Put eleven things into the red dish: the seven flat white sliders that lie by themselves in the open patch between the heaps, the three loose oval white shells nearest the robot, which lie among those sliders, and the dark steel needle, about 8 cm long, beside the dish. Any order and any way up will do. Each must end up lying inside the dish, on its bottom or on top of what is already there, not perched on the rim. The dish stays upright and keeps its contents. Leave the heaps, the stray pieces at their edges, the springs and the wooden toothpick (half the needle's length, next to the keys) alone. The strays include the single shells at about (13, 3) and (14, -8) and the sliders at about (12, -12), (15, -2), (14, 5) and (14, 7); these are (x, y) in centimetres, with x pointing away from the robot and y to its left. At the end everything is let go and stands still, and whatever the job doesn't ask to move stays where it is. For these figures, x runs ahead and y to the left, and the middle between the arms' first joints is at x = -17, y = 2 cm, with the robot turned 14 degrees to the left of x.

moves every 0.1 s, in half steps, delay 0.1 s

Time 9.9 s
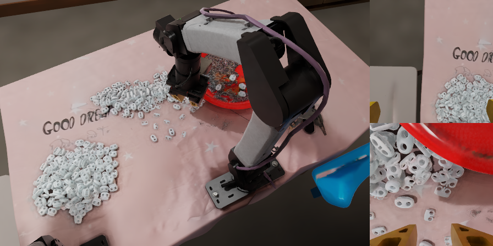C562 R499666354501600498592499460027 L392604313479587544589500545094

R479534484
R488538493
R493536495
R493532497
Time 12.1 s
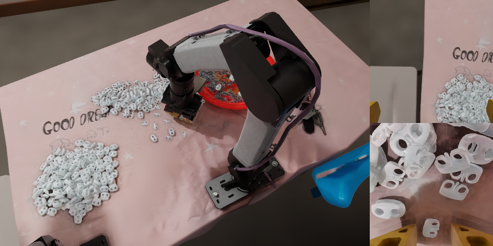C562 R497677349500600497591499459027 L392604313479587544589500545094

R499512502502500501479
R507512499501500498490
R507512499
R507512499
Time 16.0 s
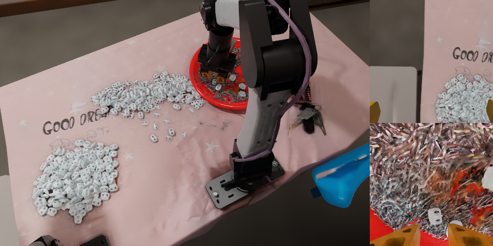C562 R520671379499600500594501466022 L392604313479587544589500545094

R500520496
R493502482
R485480469496498500500
R469456441497496501500
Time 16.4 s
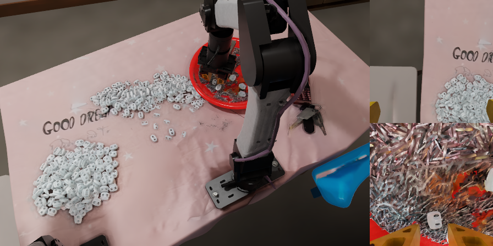C562 R520672378500600499594500466022 L392604313479587544589500545094

R454438415
R441438385501498503505
R437448370499500502505
R436474361
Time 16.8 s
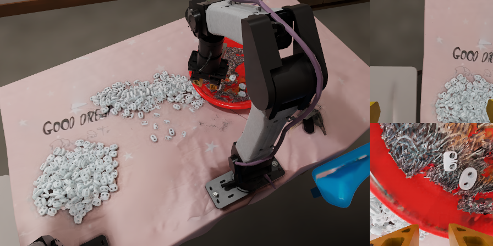C562 R512665366499600500596501473025 L392604313479587544589500545094

R438492362494506499500
R448510379496510500500
R456520396496512500500
R469528430499514502500
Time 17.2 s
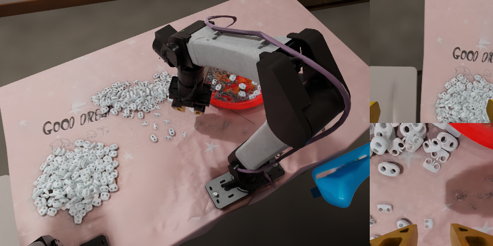C562 R501665345501600498598499479026 L392604313479587544589500545094

R475532457501512503500
R485532480502512505500
R490532493504512506500
R493532497502508505500
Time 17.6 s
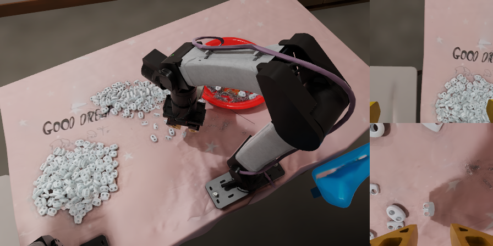C562 R499670337502600497597497476026 L392604313479587544589500545094

R494530498502506505500
R492518499502504505500
R492508499
R492500499
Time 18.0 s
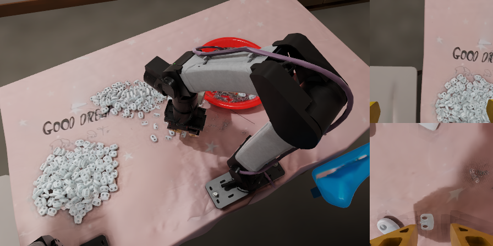C562 R499675337501600498597499475026 L392604313479587544589500545094

R494500498
R498500495
R498500495
R498500495
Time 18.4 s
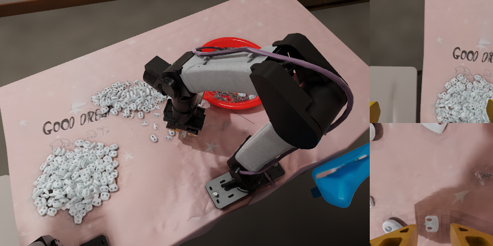C562 R498675337500600499597500474026 L392604313479587544589500545094

R497498497
hold
hold
hold
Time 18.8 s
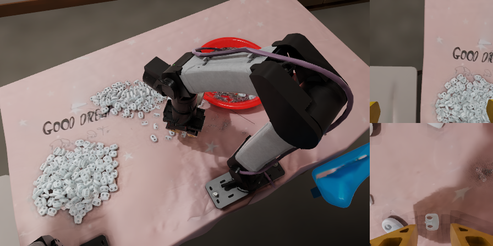C562 R498675337500600499596500473026 L392604313479587544589500545094

hold
R498506499500498500500
R496514498500496500500
R498518499
R497520501
R500518500
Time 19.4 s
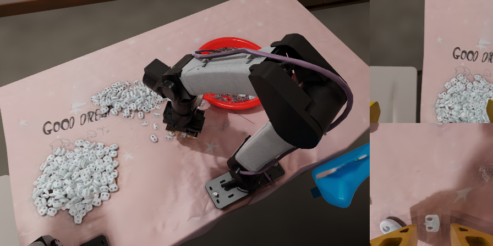C562 R498676336499600499597500474026 L392604313479587544589500545094

R501518498
R503514499498498499481
R500508500498498499481
R503508499499498497489
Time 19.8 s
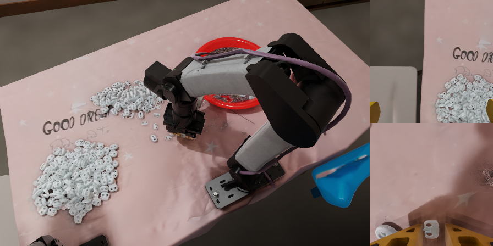C562 R498677336499600499597501474014 L392604313479587544589500545094

R503506499
R503506499
R504506500
R502490501
R502474501
R502460501
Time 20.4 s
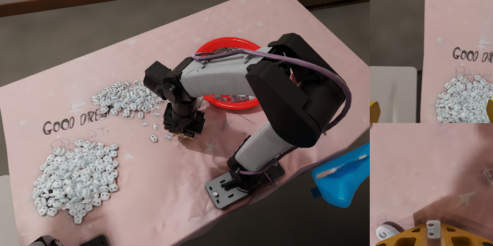C562 R498677336499600498597500474010 L392604313479587544589500545094

R498446504
R498454504
R502470501
R504484500
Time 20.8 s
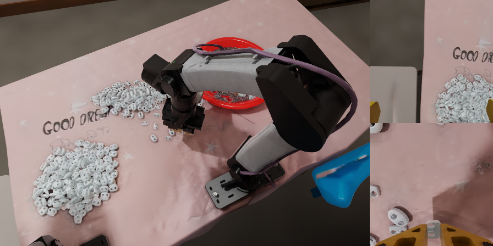C562 R498672336499600498597501474010 L392604313479587544589500545094

R502490501
R498490504
R498490506
R498492506
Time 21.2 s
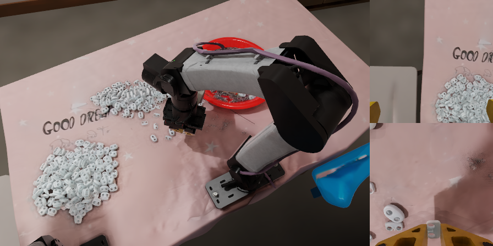C562 R498671336500600497597499474010 L392604313479587544589500545094

R498496504
R499498502502498501504
hold
hold
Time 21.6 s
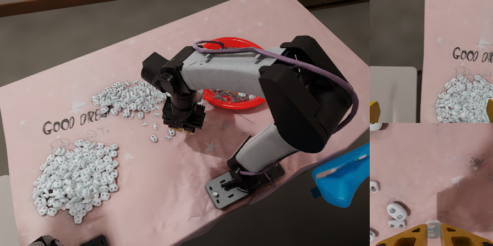C562 R498670336500600498597499475010 L392604313479587544589500545094

hold
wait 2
R514486517
R528470532
R556458566
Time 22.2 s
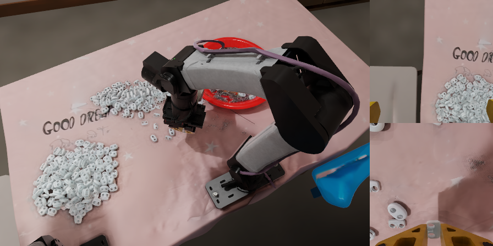C562 R499669337500600498597500475010 L392604313479587544589500545094

R577458588500500500500
R600476605
R609494611495490496500
R601520603493486497500
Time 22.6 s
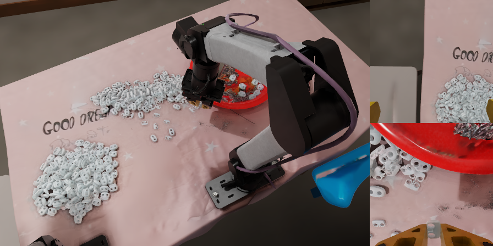C562 R511663353498600501594502467010 L392604313479587544589500545094

R587534595494482498500
R560546572497482501500
R541552561501484503500
R519544541504488502500
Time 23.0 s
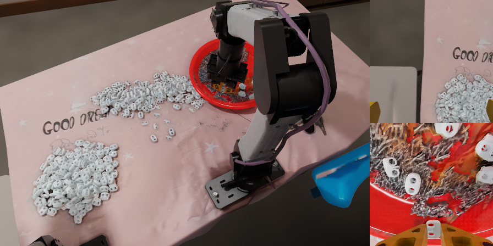C562 R526668367500600496595499469010 L392604313479587544589500545094

R509536530506492502500
R503522519506496502514
R502518510501500503512
R502518501497500501508
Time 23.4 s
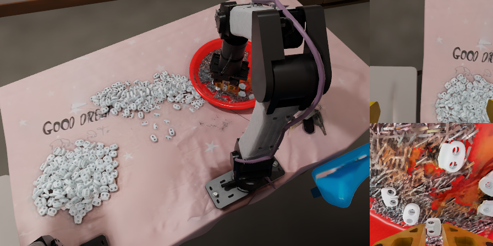C562 R527671371500600500596500474017 L392604313479587544589500545094

R503518497
R503516497
R503516497
R488498488497502503505
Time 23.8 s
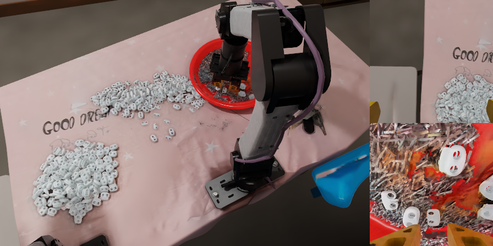C562 R528671372500600499597500474022 L392604313479587544589500545094

R472476479497502501505
R439456460499502502507
R412438446
R389438434501508503500
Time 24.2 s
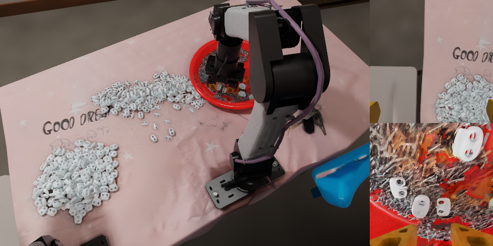C562 R523670368500600498597499476028 L392604313479587544589500545094

R380448426499512502500
R375468422497516501500
R374482419499520502500
R389498430499522502500
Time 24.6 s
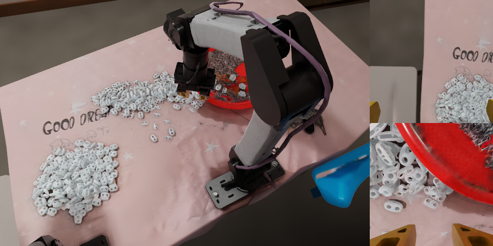C562 R502664357501600498598499481029 L392604313479587544589500545094

R403510442501522503500
R430524465499522502500
R447532481500520504500
R468534493502518505500
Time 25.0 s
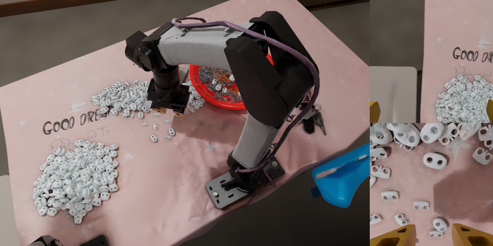C562 R488667347502600497597498478029 L392604313479587544589500545094

R483536495502512505500
R494536493501508503500
R496532494499506502500
R493520495
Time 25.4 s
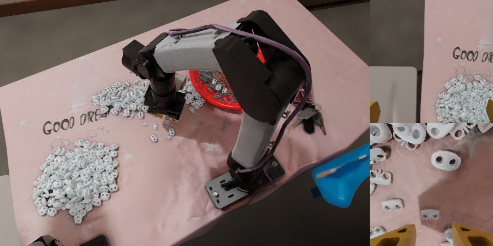C562 R486673347501600498596499473029 L392604313479587544589500545094

R493510497
R495504496
R496504494
R499504493
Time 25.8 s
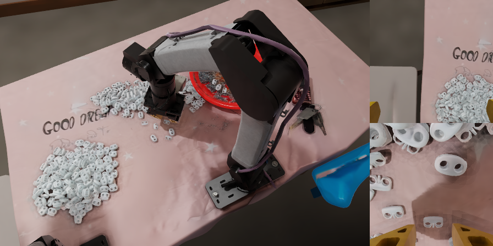C562 R486674347500600499596500472029 L392604313479587544589500545094

R500504491
R500502491
R501502494
hold
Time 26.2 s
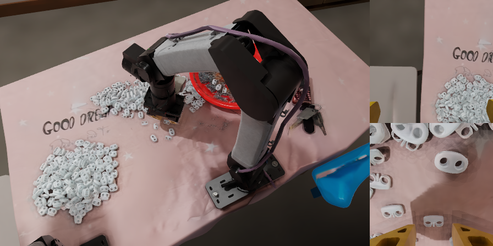C562 R486675346500600499596500471029 L392604313479587544589500545094

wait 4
R500508500
R498516499500502500500
R497520501
R497518503
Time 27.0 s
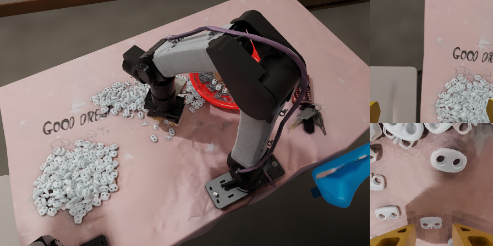C562 R486676346501600497596499471029 L392604313479587544589500545094

R497514503
R497512501
R497512501503500503480
R497512501501500503480
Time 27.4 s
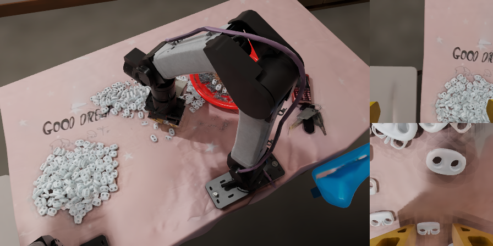C562 R486677346500600498595499470025 L392604313479587544589500545094

R504512500501500498489
R507512499501500498494
R507512499501500498494
R507512499501500498494
R504496500
R504482500
R504466500
R504450500
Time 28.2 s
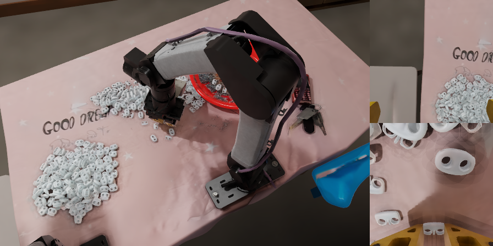C562 R486677345499600498596500470016 L392604313479587544589500545094

R498452504
R494460508
R497472507
R498478506
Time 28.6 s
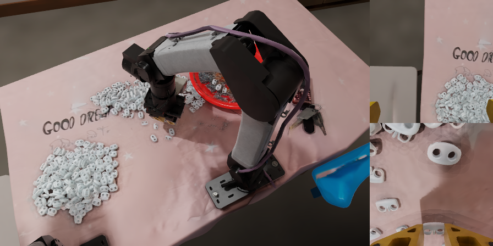C562 R486674345501600496595498470016 L392604313479587544589500545094

R494480508
R493480510505500504490
R492482509505500504490
R494486508504500502504
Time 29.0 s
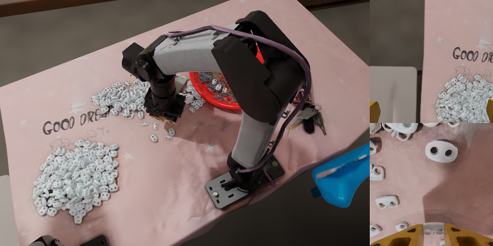C562 R486672345500600497595499470016 L392604313479587544589500545094

R500494504502500501490
R502500501501500498494
R504502502501500498494
R502502501501500498494
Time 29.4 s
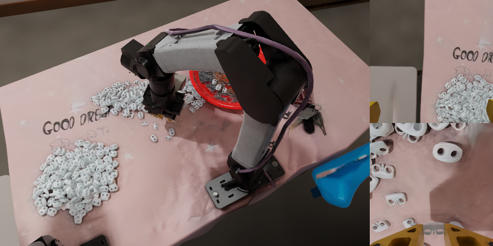C562 R485671346499600498596500470016 L392604313479587544589500545094

hold
hold
hold
R511486514500498500490
R522472525500494500490
